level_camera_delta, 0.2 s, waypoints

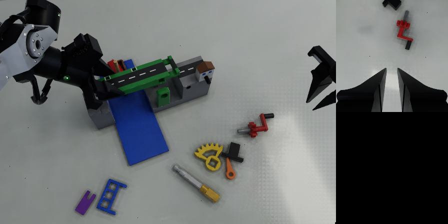R 321 512 260, -21 96 -18, -40 9 91, 19. L -116 504 303, 62 77 17, -39 10 92, 54. Camera 636, 0 91 42, 100 0 0

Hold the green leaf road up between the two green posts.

R500500500500500500501 L503506500499502499460
